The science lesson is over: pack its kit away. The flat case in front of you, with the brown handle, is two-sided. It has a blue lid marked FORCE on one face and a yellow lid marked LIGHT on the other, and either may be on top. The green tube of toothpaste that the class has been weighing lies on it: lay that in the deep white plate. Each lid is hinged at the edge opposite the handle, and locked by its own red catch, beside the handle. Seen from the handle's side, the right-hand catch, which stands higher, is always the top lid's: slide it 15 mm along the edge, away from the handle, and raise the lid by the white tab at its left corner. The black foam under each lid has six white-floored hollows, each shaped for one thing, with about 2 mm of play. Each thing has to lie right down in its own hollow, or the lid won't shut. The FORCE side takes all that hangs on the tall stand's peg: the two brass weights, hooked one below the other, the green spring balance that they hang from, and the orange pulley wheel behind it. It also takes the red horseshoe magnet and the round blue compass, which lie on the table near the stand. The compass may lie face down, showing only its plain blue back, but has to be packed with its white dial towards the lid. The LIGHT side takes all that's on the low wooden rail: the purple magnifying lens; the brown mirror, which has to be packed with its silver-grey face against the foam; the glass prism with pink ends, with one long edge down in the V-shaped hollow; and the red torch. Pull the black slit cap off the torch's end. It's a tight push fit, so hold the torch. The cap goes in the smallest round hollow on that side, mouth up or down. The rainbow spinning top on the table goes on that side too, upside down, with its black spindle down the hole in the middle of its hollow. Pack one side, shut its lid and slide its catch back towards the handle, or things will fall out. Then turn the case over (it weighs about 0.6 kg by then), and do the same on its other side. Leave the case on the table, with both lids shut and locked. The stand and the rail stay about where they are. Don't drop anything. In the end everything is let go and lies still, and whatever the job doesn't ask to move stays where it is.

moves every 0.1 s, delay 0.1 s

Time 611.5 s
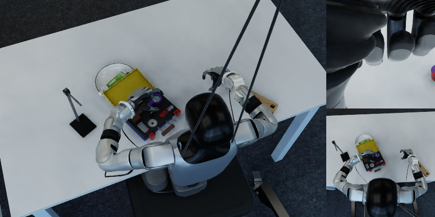C559 R546800466442579482466496594050e588774408 L494785435585552493529464589051e453769371

R535502533499516494500 L505483502510493489500
R534503532499515495500 L506484502510493490500e507513491
R533503531499515495500 L505484502510493490500e508514492
R533504532499515494500 L505483502511493489500
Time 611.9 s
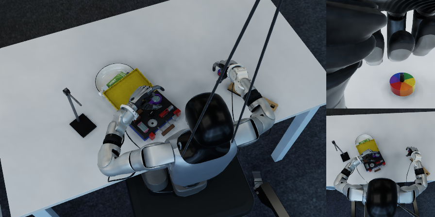C559 R555801475443582490480498598050e587772412 L496780436591542504518453586051e454772369

R532503530499515494500 L503483501510493490500
R523503519499510496500 L502489500507496494500
R519506516499509496500 L500494500503498497500
R516506516500508496500 L500498500
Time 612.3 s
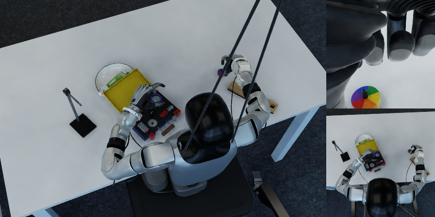C559 R564803485446584497496501600050e582769418 L497775436594530514506442582051e457776367

R515506517500508496500
R514505513500506497500
R508506508500504498500
R504506505500502498500
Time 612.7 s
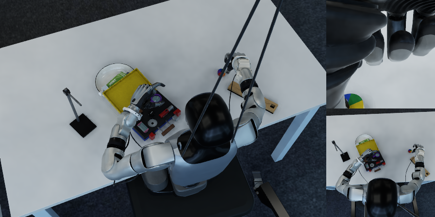C559 R567806490448586501503501600050e578768421 L497775436594530515506442581051e457776367

R500505504
R499504504
R499504504
R499504504501501498500
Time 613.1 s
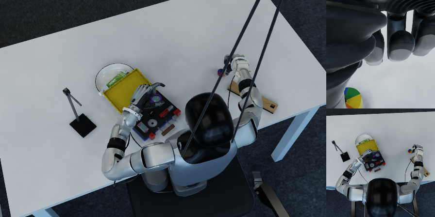C559 R567809490449586501504502600050e576768422 L497775436594529515505442581051e457776366

R500502504
R501499503
R502497503
R502496503
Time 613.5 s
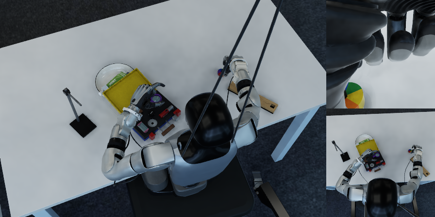C559 R566811490449586501505502600050e575768423 L497775436594529515505442581051e457776366

R502496503
R502496503
R502497503
R502498502
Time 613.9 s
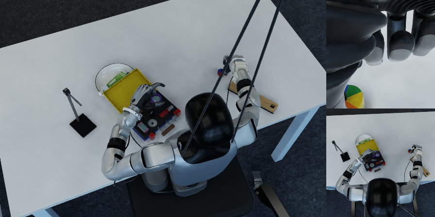C559 R566810491450586502505501600050e574768423 L497775436594529515505442581051e457776366

hold
hold
hold
R497504500
R495508500
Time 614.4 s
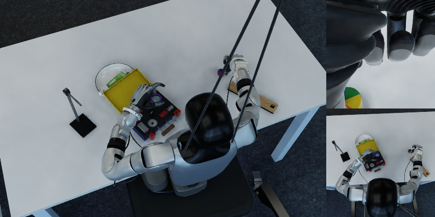C559 R566810491450587502505501600050e574767423 L497775436594529515505442581051e457776366

R495508500
R497508500
R496507500
R495508499
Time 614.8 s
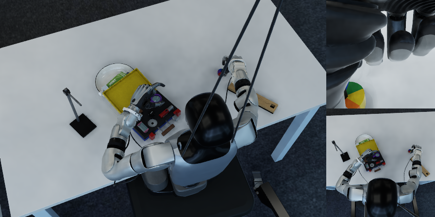C559 R565812491450587502505501600050e572768424 L497775436594529515505442581051e457776366

R495508499
R495508500
R495507500
R497505499
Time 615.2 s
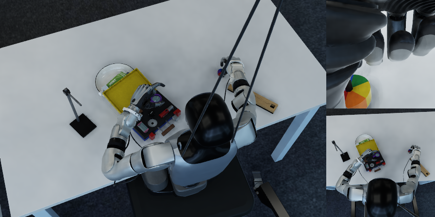C559 R564814491450587502505500600050e570768424 L497775436594529515505442581051e457776366

R499503499
R498502500500500500460
R499502499499500500460
R498502499499500500469
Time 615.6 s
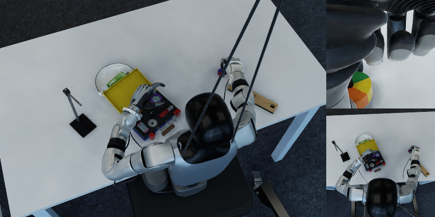C559 R564815491450587503506500600034e569768425 L497775436594529515505442581051e457776366

R498501499500500500469
R499501499500500500469
R498501499
hold
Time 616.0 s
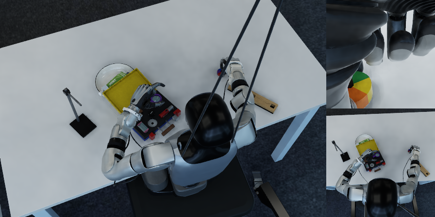C559 R563815491450587503506500600034e569768424 L497775436594529515505442581051e457776367

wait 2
R501495500 L506502501
R501490500 L513505502
R499483499499500501490 L518507502
R498477500500501502490 L520509502
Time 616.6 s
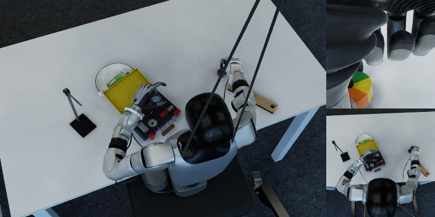C559 R563814491451587501505502600034e571768424 L499775437595528516504442581051e458777367

R491480497498501508490 L514506501
R486485493495501513490 L508504501
R481490489492502518490 L503502500
R479493487491503520490 L503501500
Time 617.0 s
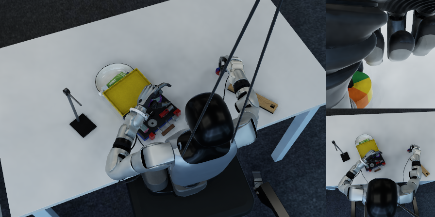C559 R560810488444583497505508600034e574769422 L503777437595528516504442581051e459779368

R477494485491503521490 L502501499
R476494484490502521490 L502501499
R476492485490502522490
R476492485489502522490
